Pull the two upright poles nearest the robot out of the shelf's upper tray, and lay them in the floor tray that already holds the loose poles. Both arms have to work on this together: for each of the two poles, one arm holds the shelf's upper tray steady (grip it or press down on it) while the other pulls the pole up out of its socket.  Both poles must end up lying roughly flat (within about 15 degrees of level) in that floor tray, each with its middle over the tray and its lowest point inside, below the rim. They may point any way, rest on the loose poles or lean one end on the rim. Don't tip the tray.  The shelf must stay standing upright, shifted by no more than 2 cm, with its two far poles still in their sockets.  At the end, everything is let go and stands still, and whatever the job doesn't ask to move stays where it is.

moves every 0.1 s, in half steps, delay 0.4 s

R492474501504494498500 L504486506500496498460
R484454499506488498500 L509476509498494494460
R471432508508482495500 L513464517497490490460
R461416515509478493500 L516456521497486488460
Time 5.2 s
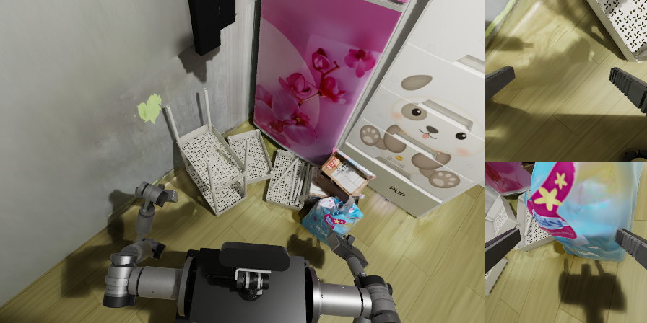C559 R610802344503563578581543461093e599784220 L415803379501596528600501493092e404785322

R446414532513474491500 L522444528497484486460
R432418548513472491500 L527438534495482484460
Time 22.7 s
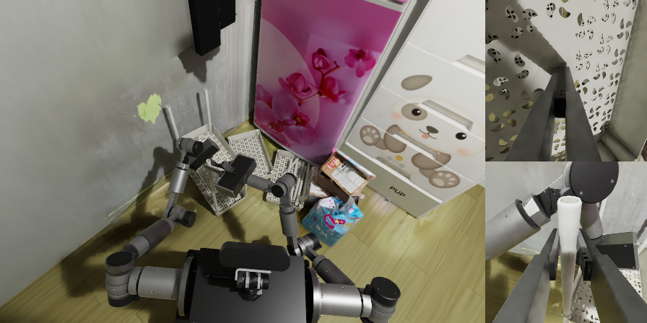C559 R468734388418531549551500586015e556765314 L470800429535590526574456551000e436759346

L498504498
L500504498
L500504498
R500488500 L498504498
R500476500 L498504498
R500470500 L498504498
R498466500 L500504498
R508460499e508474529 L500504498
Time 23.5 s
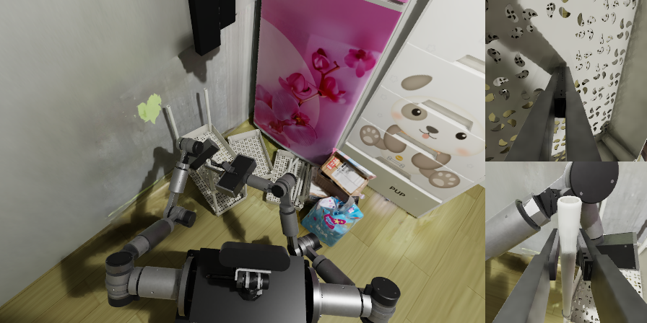C559 R468734388418532549551500586015e556764314 L470800429535590526574456551000e436759346

R516452499e513468535 L498504498
R554474498 L498504498
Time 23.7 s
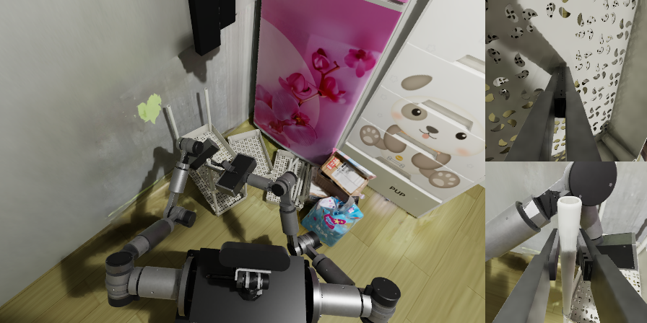C559 R468731388419532549551500586015e555762316 L470800429535590526574456551000e436759346

R590496493 L500504498
R606518494505492488490 L500504498
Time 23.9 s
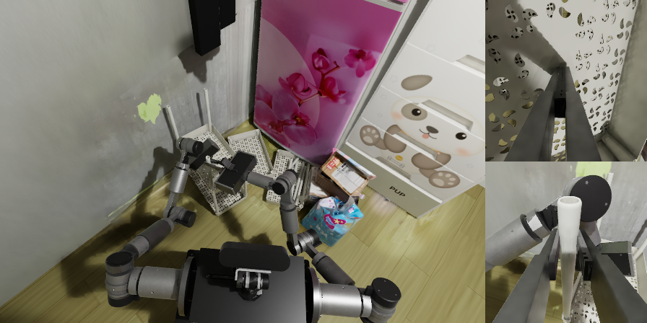C559 R468727387418530549551500586015e555760317 L470800429535590526574456551000e436759346

R614536495510484475490 L498504498
R616546497513480467490 L498490498
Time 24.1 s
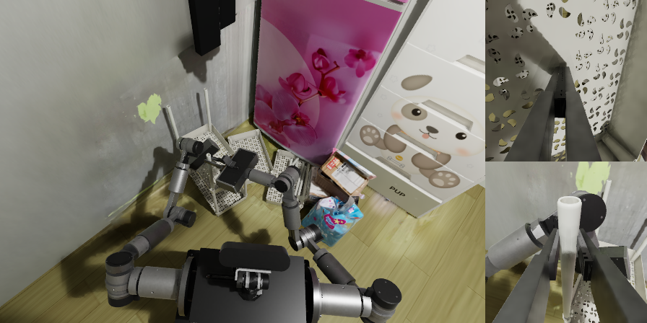C559 R471722387418530548551500586015e557758320 L470800429535590526574456551000e436759346

R612554499517476463490 L498476498
R609564503517474463490e568498525 L498456498
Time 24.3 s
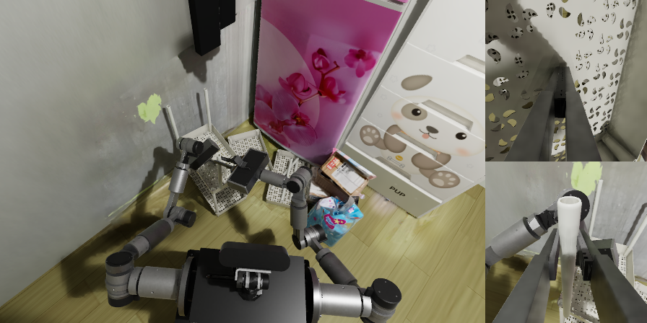C559 R484723385418533546548497588015e564760323 L470800429535590526574456551000e436759346

R603570508517476463490e562500517 L496442498
R595580510515476463490 L492436499
